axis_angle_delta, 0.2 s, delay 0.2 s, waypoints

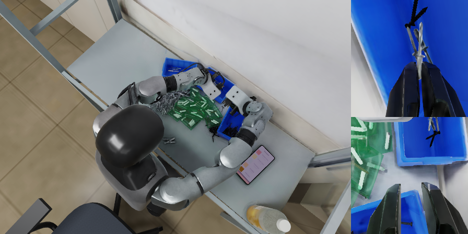R 411 -86 93, 19 57 -80, 98 -3 21, 16. L 464 43 29, 57 -19 -80, -75 26 -60, 4. Camera 30 -128 881, 23 20 -95, 67 -74 0

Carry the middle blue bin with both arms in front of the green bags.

right position: 0.0 0.0 -0.1; rotation: -0.43 0.90 0.04 0.3; gripper: 2.6
left position: 0.0 -0.1 0.1; rotation: 0.51 0.04 -0.86 0.2; gripper: 1.7
